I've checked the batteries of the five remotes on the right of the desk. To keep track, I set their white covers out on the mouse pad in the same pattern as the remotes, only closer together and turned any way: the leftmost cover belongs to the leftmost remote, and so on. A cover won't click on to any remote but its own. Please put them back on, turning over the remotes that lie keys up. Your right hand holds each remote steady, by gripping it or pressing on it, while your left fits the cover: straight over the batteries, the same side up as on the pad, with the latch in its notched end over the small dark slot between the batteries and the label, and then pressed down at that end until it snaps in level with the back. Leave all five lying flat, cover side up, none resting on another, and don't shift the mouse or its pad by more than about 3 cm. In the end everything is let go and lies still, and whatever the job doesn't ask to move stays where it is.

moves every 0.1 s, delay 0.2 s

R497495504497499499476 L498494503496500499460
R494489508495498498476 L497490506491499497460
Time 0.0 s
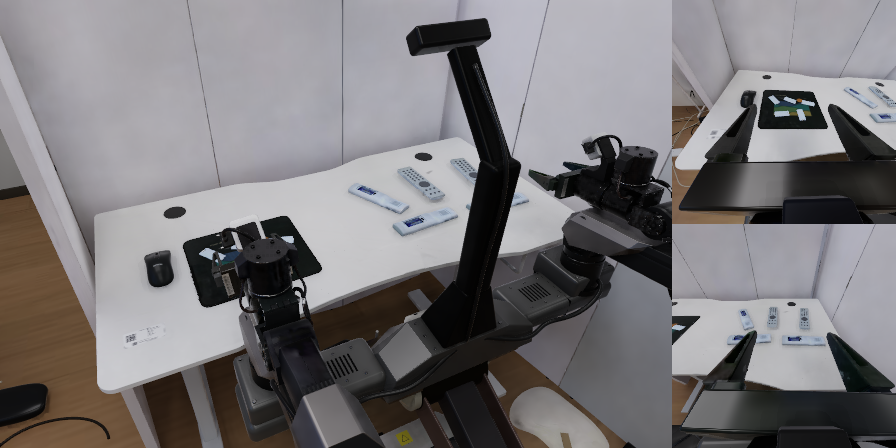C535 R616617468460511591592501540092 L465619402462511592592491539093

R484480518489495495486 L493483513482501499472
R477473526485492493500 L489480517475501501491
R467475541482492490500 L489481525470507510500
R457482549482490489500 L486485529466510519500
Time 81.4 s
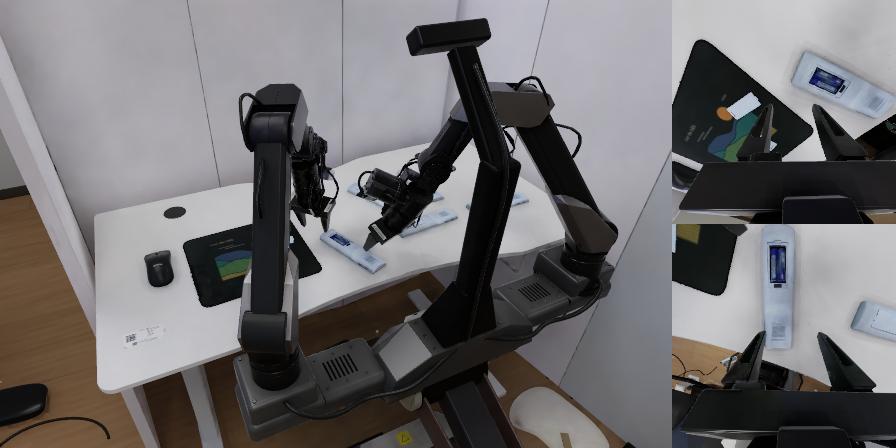C535 R522661456465587535572501570068 L485660472509598517582502443051

R495500499 L464508508493535505500
L467508507494532506500
L469508507495530506500
L475507505496524505500
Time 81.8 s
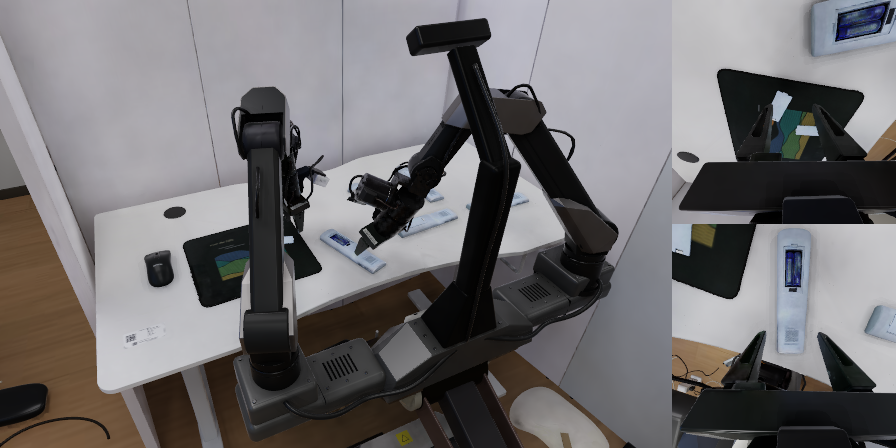C535 R520661455465587535571501570068 L473661475506600506542503409051

L479507504497519505500
L485505502498513504500
L489504501498508502500
L493503499499504501500
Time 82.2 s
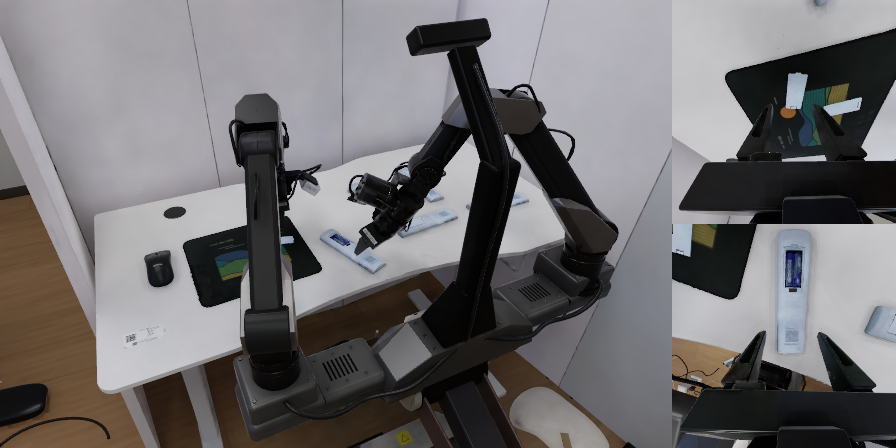C535 R520661455465587535571501570068 L467662477501600502517502402051

L496503499
L497501499
L497501499
L497501499
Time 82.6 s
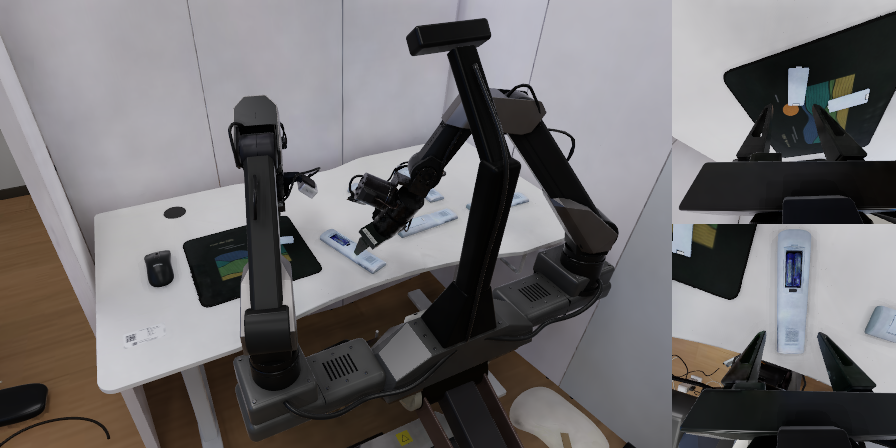C535 R520661455465587535571501570068 L466663476501600501515501401051

L497500500
hold
hold
hold
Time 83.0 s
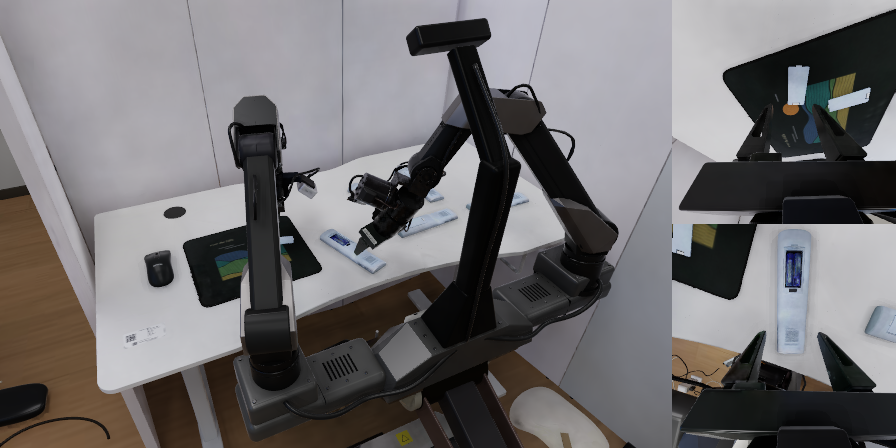C535 R520661455465587535571501570068 L466663476501600501515501401051

hold
R500507500 L501506498
R500514500 L501511496
R500520500 L502516493499499500500
R502523500 L502517494
R501520501 L501516496
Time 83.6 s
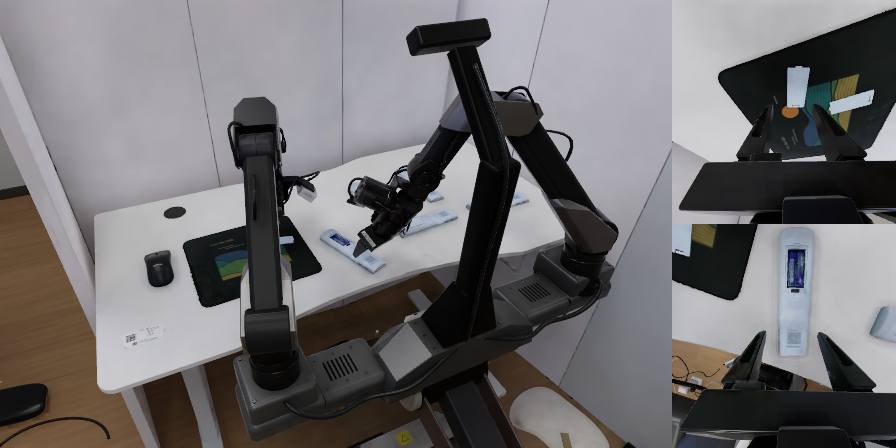C535 R519665454464586535571502570068 L466667475500600501515501401051

R501517502 L501514497
R501509502 L501513498
R501504501 L501512498
R500500501500500501468 L500508498499499500470
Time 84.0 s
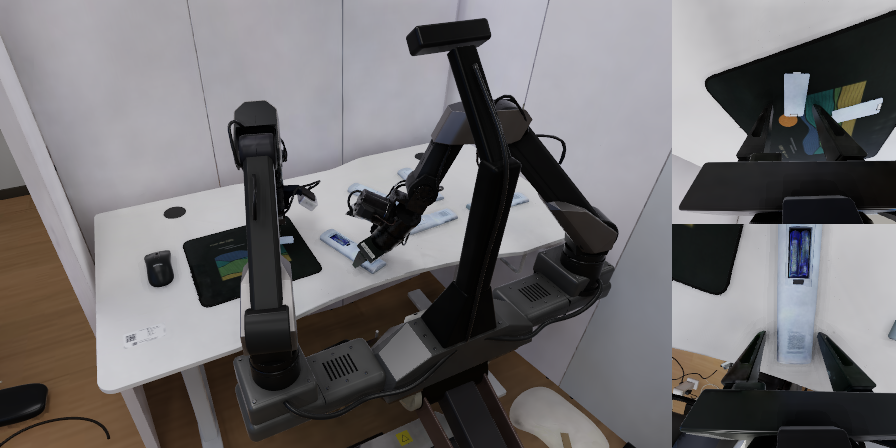C535 R520671455465587535571501570068 L466672475500600502515502401051

R499499501500500501468 L500504498499499500470
R500500501500500500480 L500504502501499500482
R500500501500500500488 L500504502501499500495
R500500501500500500488 L500504502501499500495
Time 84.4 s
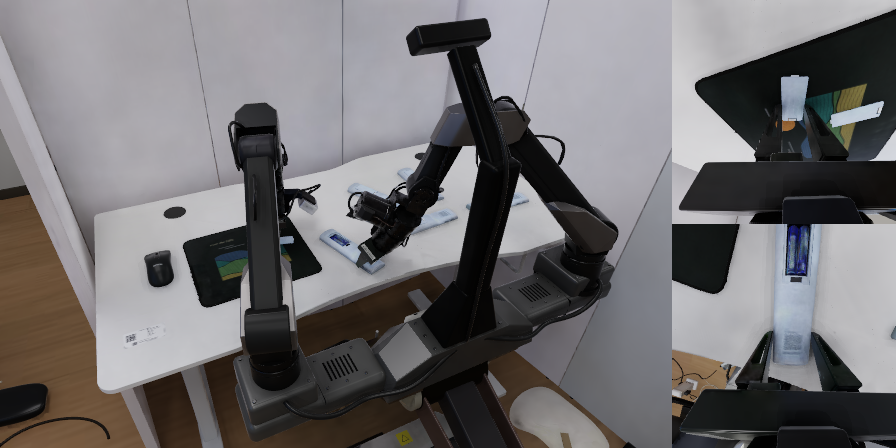C535 R520672455464586535571501570049 L466673474500600500516500401027

R500500501500500500488 L500504502501499500495
R501500500 L500503502500499500505
L500503502
L500504501
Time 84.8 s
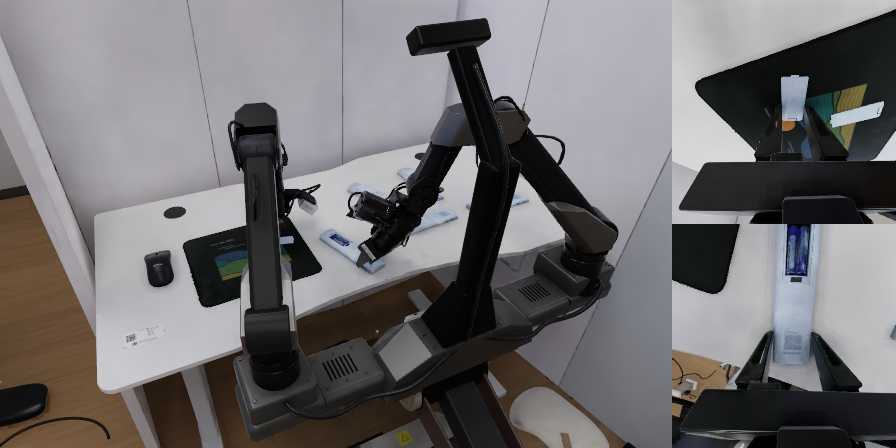C535 R520672455464586535571501570049 L466673474500600501516501401027

L500504501
L500504501
L500504501
L500504501
L500503501
L500497501
L501490501
L505482499500494500500
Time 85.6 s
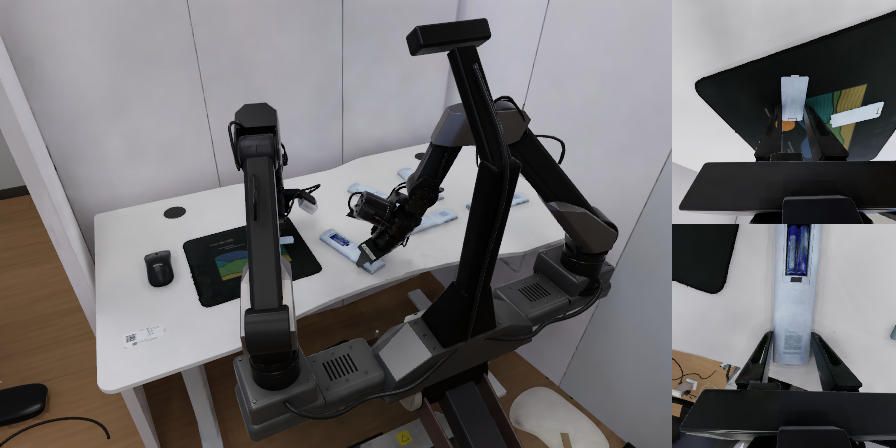C535 R520672455464586535571501570049 L466672474500600501516501401027

L510476496500488500500
L515478496501477501500
L520482496501468502500
L524487493499466502500
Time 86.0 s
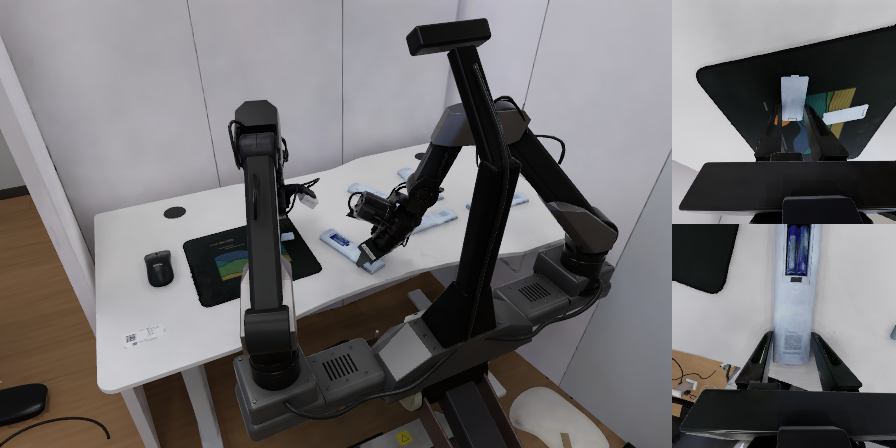C535 R520672455464586535571501570049 L468668474500600500538500407027

L526491491498465502500
L526492491498465501500
L527492490498466501500
L526492490497466501500
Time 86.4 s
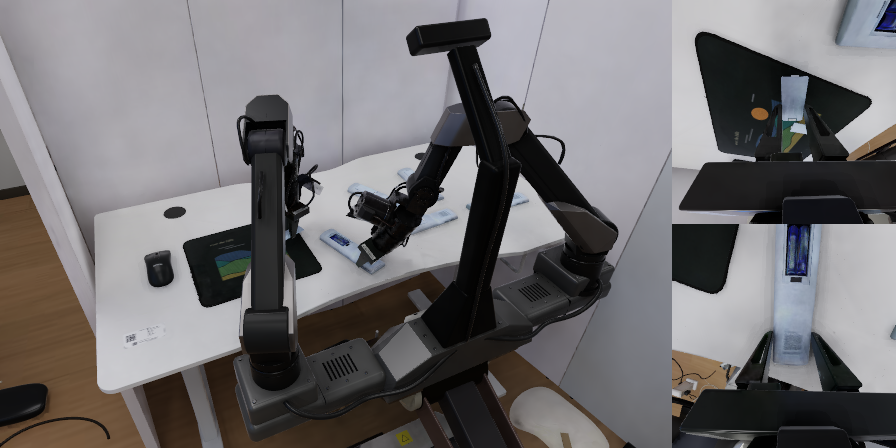C535 R520672455464586535571501570049 L476666472498600498581501441027

L526492490497465500500
L526492491498465500500
L526492491498465500500
L527492491498465499500
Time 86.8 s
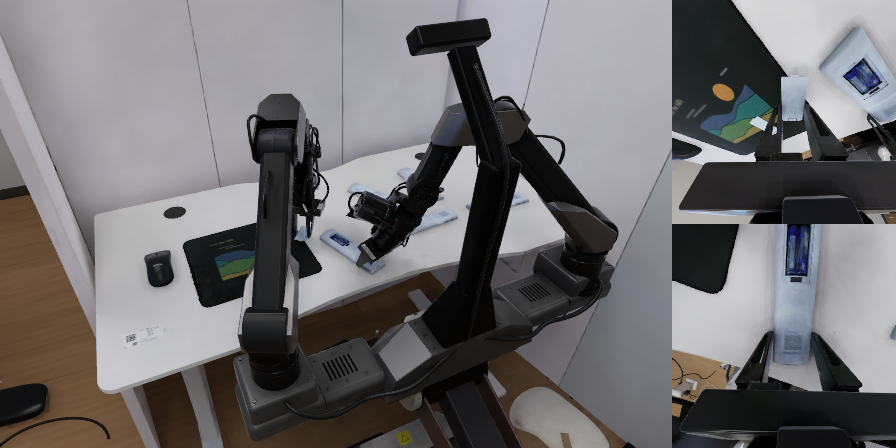C535 R520672455464586535571501570049 L484665468499600493600501493027

L526492491498466499500
L523492491498469498500
L521492491498473498500
L517493493499478499500
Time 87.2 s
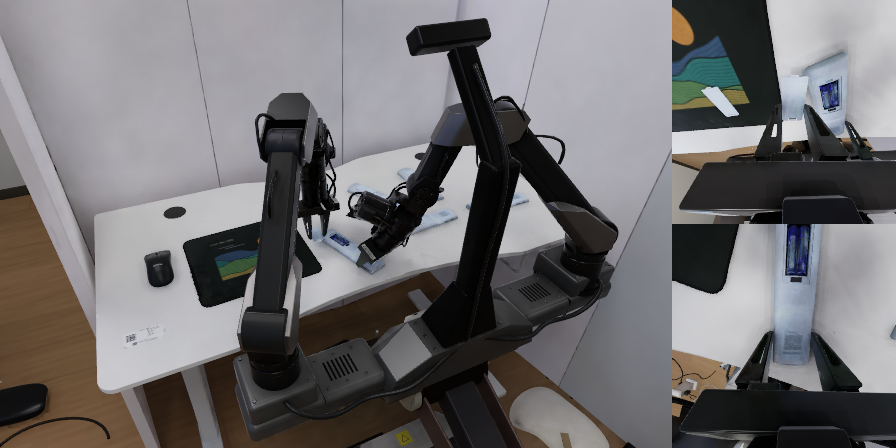C535 R520672455464586535571501570049 L494663466505599491587500549027

L515493494499482499500
L511493495500488499500
L508494496500493499500
L506494497500497499500
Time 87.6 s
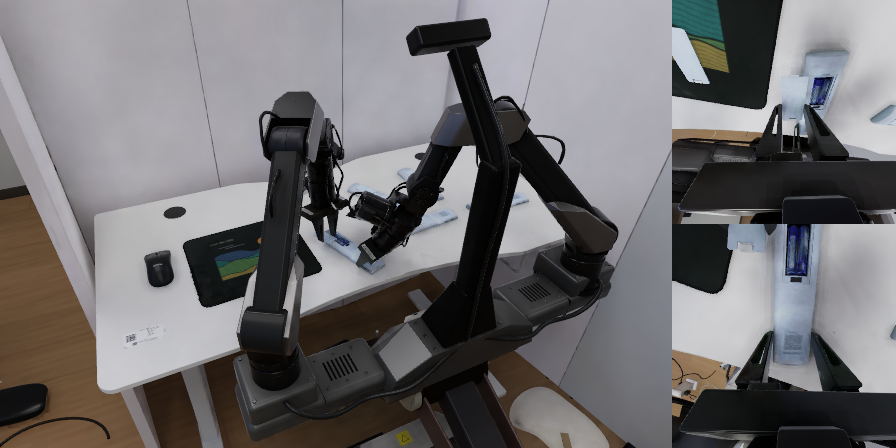C535 R520672455464586535571501570049 L498663464508599491574500567027

L504495498
L503495498
L502495498
L502496498
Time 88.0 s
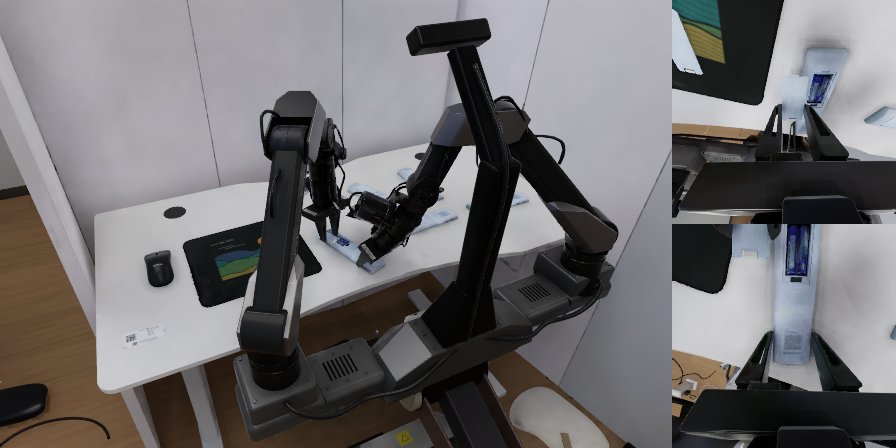C535 R520672455464586535571501570049 L499663464508599491572500569027

L502497499
L501498499
hold
hold
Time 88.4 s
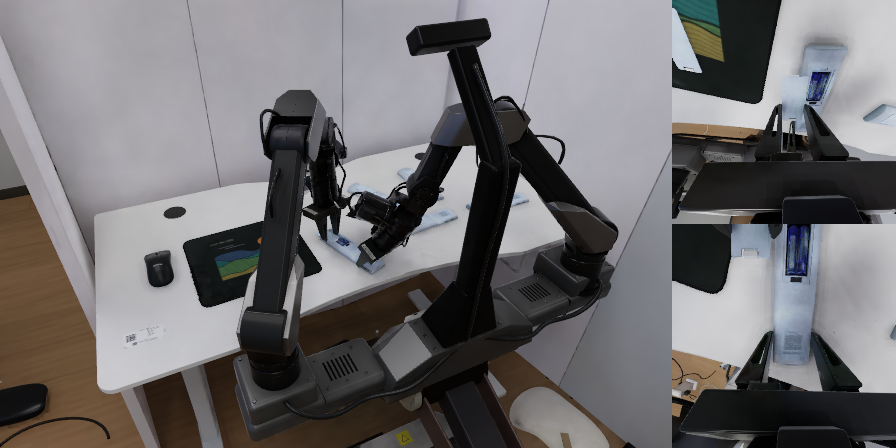C535 R520672455464586535571501570049 L499662464509599492572499569027

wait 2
L504502503
L509505506
L516509512
L519514513499502500500
L516515510
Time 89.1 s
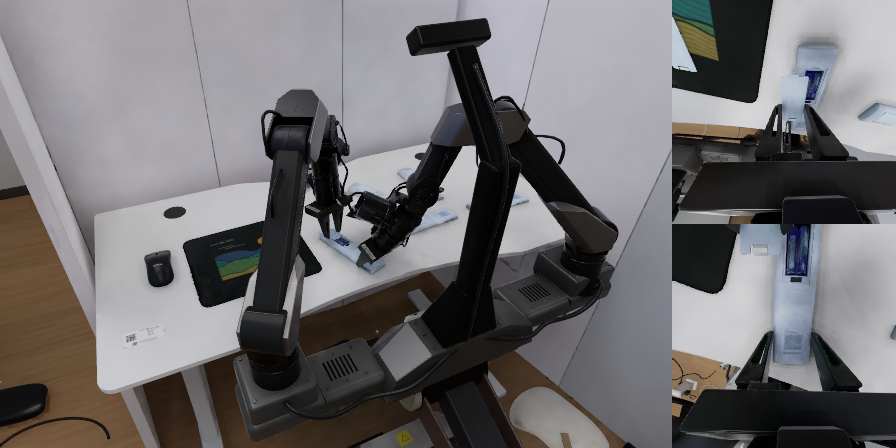C535 R520672455464586535571501570049 L502661466509599493572498570027

L511515506
L505514502
L503512501
L501511500
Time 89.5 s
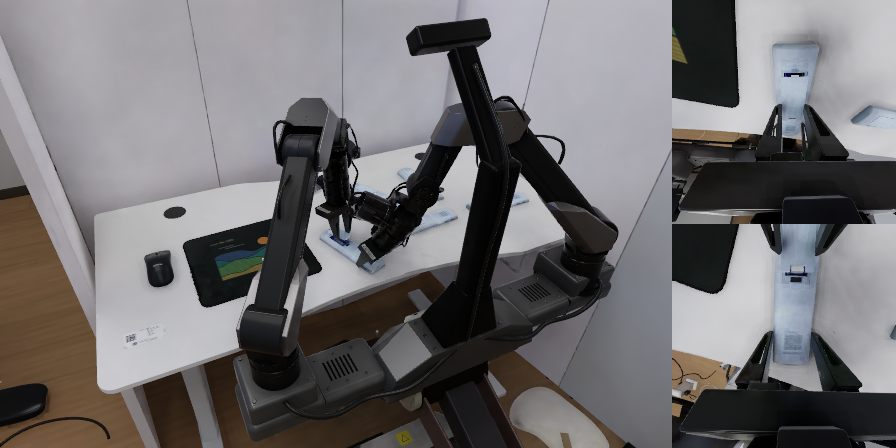C535 R520672455464586535571501570049 L507666469509599492573499568027

L501510501
L500508500
L500506500
L500504500
